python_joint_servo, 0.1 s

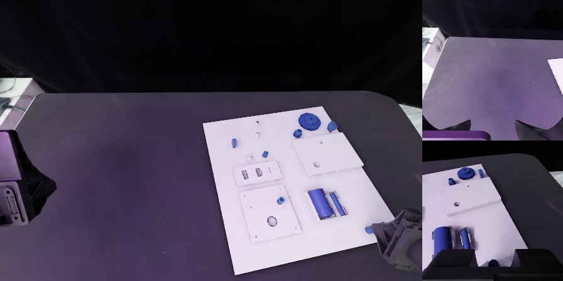R joints -23 58 21 -1 -8 -6, 263 -344 48, 78 -20 -60, -24 -97 0, 12. L joints 0 71 71 -42 -1 1, 332 256 214, 74 2 -68, 1 -100 -2, 73. Camera 215 6 491, 55 -5 -84, -8 -100 1
right.servo_j([-0.404, 1.009, 0.368, -0.011, -0.131, -0.099])
right.gripper.move(0.012)
left.servo_j([0.009, 1.246, 1.237, -0.730, -0.015, 0.014])
left.gripper.move(0.073)

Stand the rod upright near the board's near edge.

right.servo_j([-0.405, 1.039, 0.361, -0.003, -0.136, -0.094])
right.gripper.move(0.000)
left.gripper.move(0.074)
